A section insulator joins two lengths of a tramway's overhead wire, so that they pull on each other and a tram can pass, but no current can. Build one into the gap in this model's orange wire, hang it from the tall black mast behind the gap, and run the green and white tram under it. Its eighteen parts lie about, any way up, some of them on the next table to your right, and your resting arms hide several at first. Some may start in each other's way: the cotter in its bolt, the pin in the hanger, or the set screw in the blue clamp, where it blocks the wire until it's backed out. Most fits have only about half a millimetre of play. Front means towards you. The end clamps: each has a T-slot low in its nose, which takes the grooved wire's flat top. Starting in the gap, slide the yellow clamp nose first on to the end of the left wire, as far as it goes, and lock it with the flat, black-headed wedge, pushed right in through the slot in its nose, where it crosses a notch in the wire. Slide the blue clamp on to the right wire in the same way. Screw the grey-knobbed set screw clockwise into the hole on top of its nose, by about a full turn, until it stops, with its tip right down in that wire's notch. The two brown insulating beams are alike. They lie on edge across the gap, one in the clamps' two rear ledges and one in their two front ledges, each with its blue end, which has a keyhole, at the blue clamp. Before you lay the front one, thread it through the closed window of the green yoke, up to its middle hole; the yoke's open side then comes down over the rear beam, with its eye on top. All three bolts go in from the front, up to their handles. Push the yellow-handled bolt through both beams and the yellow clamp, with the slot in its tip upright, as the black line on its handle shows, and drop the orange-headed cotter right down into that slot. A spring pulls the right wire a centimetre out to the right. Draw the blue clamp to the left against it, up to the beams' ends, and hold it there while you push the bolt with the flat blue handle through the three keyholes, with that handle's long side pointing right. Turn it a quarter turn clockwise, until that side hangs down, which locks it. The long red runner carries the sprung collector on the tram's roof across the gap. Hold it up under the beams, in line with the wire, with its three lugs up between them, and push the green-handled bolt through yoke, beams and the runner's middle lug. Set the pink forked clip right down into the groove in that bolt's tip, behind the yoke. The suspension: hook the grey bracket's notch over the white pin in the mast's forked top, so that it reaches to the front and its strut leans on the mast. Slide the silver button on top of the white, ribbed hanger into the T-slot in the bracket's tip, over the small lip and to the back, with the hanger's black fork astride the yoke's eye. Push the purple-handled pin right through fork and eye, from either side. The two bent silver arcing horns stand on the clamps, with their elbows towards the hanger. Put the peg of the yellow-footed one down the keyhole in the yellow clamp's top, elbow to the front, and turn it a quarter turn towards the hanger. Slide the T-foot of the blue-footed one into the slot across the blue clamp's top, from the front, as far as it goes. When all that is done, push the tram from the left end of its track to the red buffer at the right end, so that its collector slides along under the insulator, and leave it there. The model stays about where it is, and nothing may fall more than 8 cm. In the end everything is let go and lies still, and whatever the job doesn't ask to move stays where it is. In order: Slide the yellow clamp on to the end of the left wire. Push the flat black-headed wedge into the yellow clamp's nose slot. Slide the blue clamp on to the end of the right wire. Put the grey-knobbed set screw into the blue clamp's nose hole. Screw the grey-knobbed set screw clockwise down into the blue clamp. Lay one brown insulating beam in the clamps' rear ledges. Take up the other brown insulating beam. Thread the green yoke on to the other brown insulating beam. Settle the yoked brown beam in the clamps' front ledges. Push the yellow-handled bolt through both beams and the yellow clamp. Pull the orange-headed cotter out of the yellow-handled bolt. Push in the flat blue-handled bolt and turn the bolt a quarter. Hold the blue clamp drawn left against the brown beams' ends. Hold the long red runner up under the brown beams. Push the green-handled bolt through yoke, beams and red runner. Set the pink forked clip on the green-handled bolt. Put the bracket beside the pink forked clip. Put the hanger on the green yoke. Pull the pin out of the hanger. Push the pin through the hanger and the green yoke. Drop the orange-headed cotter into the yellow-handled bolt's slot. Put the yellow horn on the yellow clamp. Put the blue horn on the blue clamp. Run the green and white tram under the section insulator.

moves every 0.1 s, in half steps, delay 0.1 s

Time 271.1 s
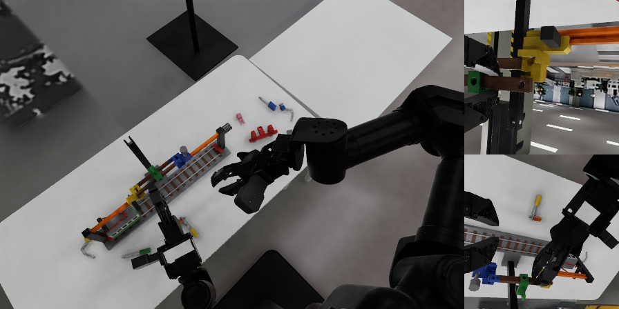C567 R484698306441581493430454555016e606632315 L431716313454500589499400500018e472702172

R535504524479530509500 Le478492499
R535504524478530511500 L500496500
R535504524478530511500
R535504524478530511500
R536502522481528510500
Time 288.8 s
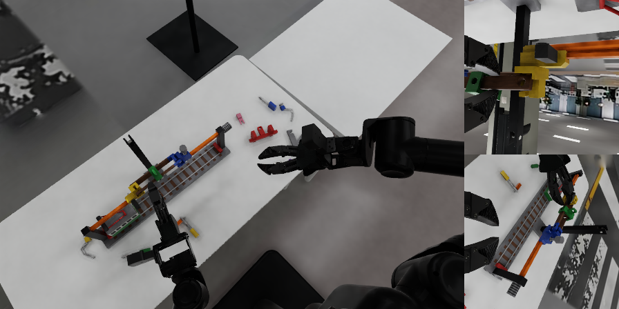C567 R514700325419557513516501599016e641632287 L430721315458507590498400506018e460697174

L494488506
L494488506
L494488506
L494488506
L494488506
L494488506
L494488506
L494488506
L494488506
L494488506
L494488506
L494488506
L491494509
L489498512500502500490
L489500512
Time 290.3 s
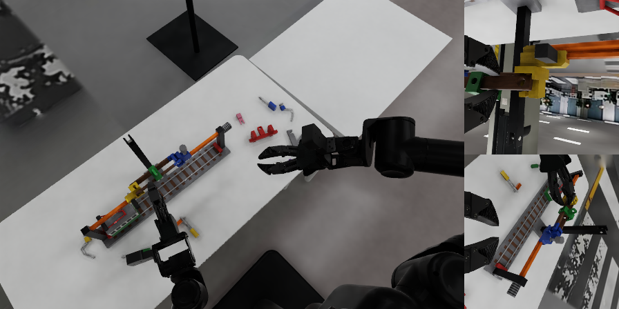C567 R514700325419557513516501599016e641632287 L430721315459507591497400507019e459697174

L491500509
L500500500
L500500500
L501492494
L501492494
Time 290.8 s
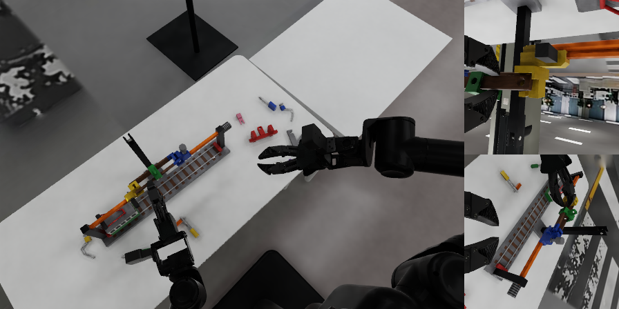C567 R514700325419557513516501599016e641632287 L429721316459507591497400507018e459697174

L501494494
L499496497
L499496497
L498496499
L498496499
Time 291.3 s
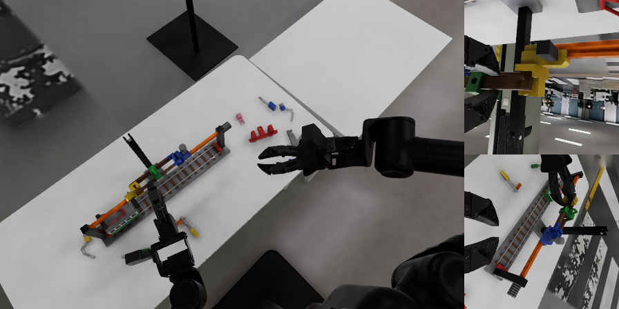C567 R514700325419557513516501599016e641632287 L430721315459508591497400507018e459697174

L498496499
hold
hold
hold
hold
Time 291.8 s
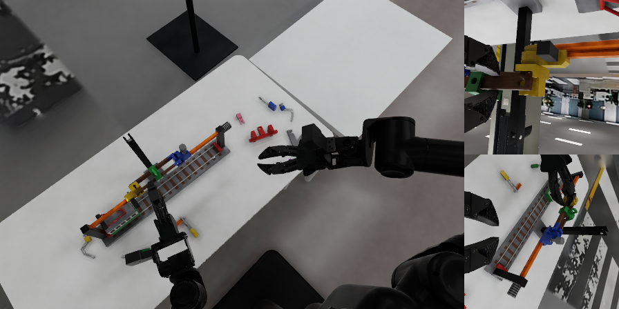C567 R514700325419557513516501599016e641632287 L430721315459508591497400507018e459697173

hold
L500494500
L500492500
L499490502
L501488503
L501488503
L500488504
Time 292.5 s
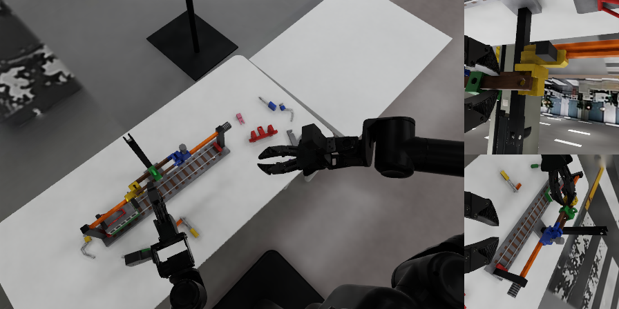C567 R514700325419557513516501599016e641632287 L430720315459509591497400508018e459697173

L500490504
L500490504
L500490504
L500488504
L501490503
L501492503
L501494503
L501494503
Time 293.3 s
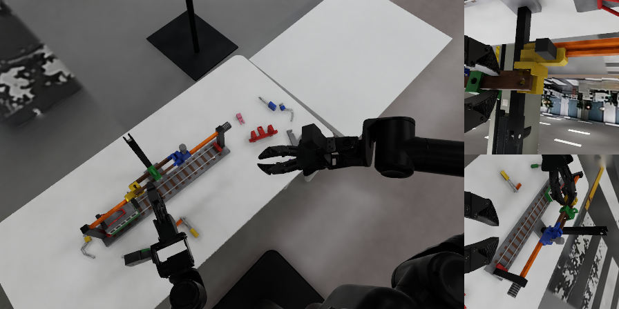C567 R514700325419557513516501599016e641632287 L430720315459508591497400508018e458696173

hold
hold
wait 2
L501496498496500498490
L501492494495500497490
L498492495492500493490
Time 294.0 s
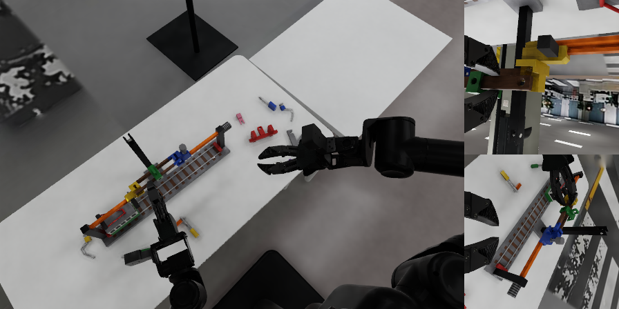C567 R514700325419557513516501599016e641632287 L430719315459510591496400509018e458696173

L498498499489500492490
L499496502487500491490
L499496502487498491490
L497498501487498491490
L499500502486500492490
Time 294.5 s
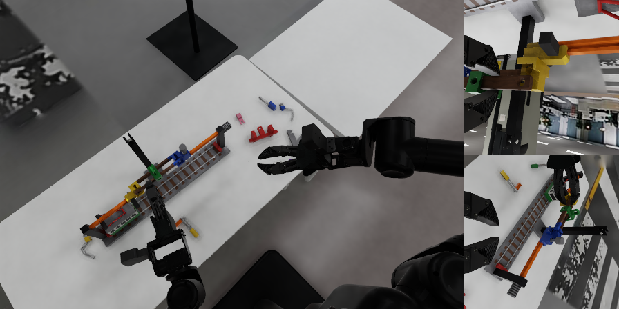C567 R514700325419557513516501599016e641632287 L430718315460522589489403520018e456695173

L499498502489500494490
L497500501492500493490
L500504500496500495490
hold
L499504497
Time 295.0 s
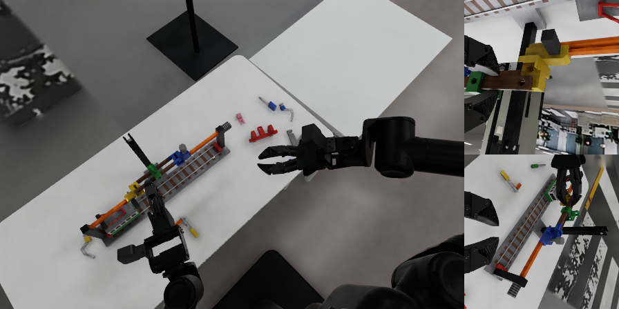C567 R514700325419557513516501599016e641632287 L430718315462530587484405526018e454693175

L499504497
L499504497
L501504498
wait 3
L501498498
L499496497
L499500497
L498504499498500499490
L500508500
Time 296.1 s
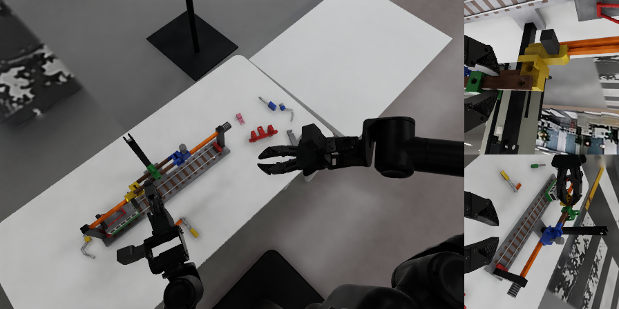C567 R514700325419557513516501599016e641632287 L430718315462530587484405526018e454693174

L500510500
L498510499
L500510500
L502508501
L502506501
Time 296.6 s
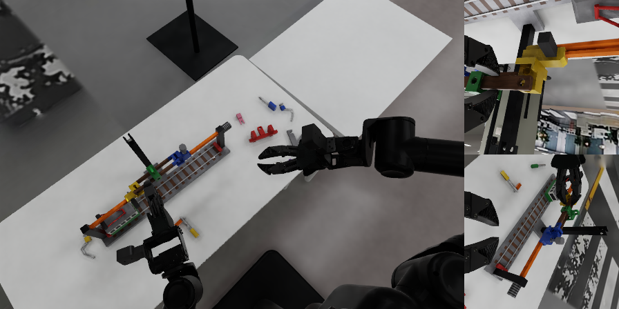C567 R514700325419557513516501599016e641632287 L429719315461531587484405526018e454693174

L504504500
L504504500
L504504500
L504504500
L503504499
L503504499
L503504499
L502504501
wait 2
L502504501
L504506502
L505506503
L505506503
L504506502
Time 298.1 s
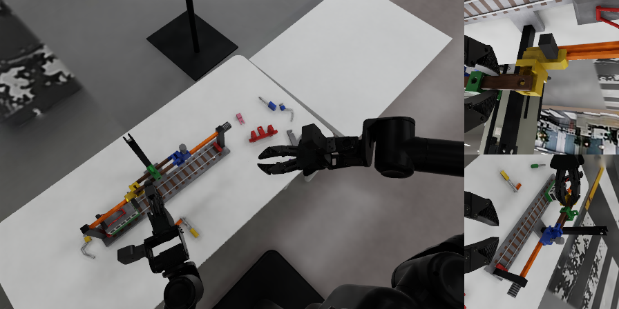C567 R514700325419557513516501599016e641632287 L429720315461531587484405526018e454694175

L504504500
L504504500
L504502500
L504502500
L503502499
L503502499
L503502499
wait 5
L502506501
L502508501
L503508499
L503508499
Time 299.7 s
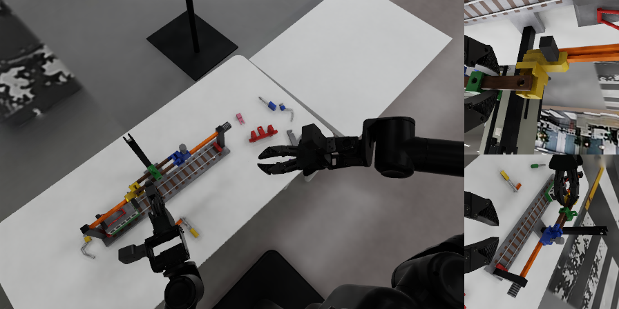C567 R514700325419557513516501599016e641632287 L430720315461531587484405526018e454694175

L502508501
L502510501
L501508498
L501506498
L501504498
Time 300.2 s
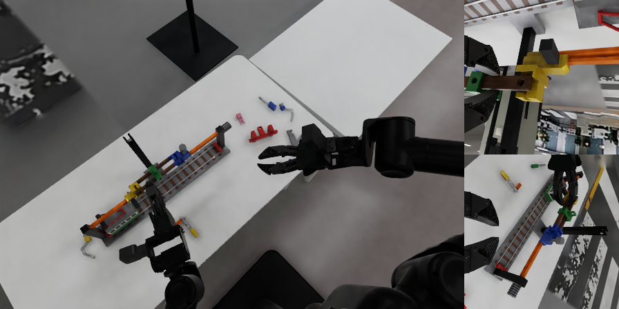C567 R514700325419557513516501599016e641632287 L430721315461531587484405526018e455694175

L501504498
L501504498
L501504498
L501504498
L501504498
L501504498
L501504498
L501504498
L501504498
L501504498
L501506498
L501510498
L501512498
L501514498
L501514498
L501514498
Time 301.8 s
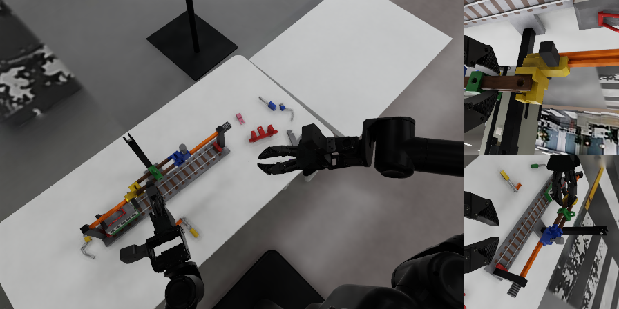C567 R514700325419557513516501599016e641632287 L430722316461530587484405526018e455694175

L498512495
L495510493
L497508494
L497508494
L497510494
